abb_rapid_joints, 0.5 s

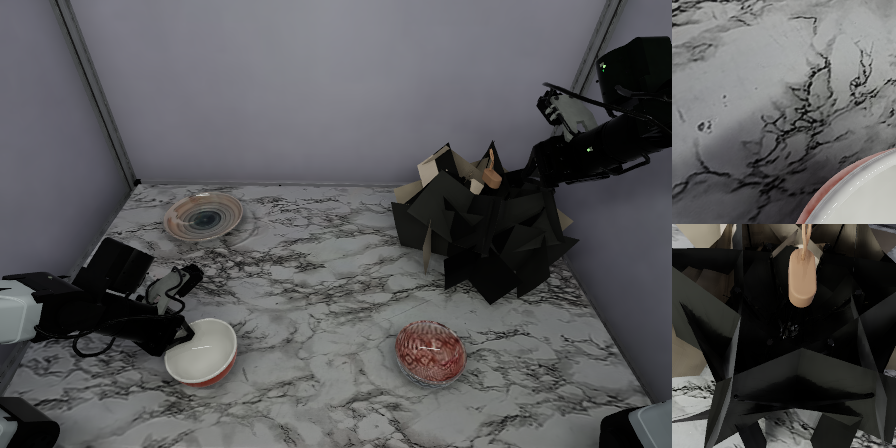R joints 10 79 90 -60 -2 -4, 350 -338 310, 64 14 -75, 24 -97 2, 56. L joints -27 63 25 -22 12 2, 213 254 56, 37 -41 -84, -55 -82 16, 9. Camera -184 -2 647, 76 -1 -65, 0 -100 1
T_ROB_R: MoveAbsJ [9.7,78.9,89.7,-60.4,-2.2,-4.4], vmax, fine, tool0;
T_ROB_R: g_MoveTo 56.3;
T_ROB_L: MoveAbsJ [-26.6,63.1,25.4,-21.6,12.0,1.6], vmax, fine, tool0;
T_ROB_L: g_MoveTo 9.3;

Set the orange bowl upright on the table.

T_ROB_R: g_MoveTo 56.9;
T_ROB_L: MoveAbsJ [-27.1,62.6,23.4,-19.4,12.4,0.8], vmax, fine, tool0;
T_ROB_L: g_MoveTo 0.0;
